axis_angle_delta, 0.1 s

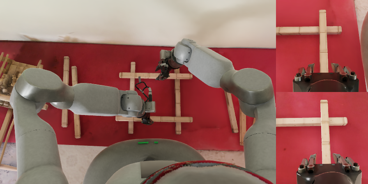R 541 -38 65, 0 34 -94, 100 0 0, 45. L 326 -19 70, 1 -35 -94, -100 0 -1, 46. Camera 114 47 1247, 27 1 -96, 2 -100 0

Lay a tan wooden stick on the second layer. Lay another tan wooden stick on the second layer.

right position: -0.6 -2.5 1.5; rotation: 0.02 0.00 -1.00 2.5; gripper: 4.6
left position: 0.5 3.0 1.4; rotation: 0.00 0.13 0.99 4.6; gripper: 4.5
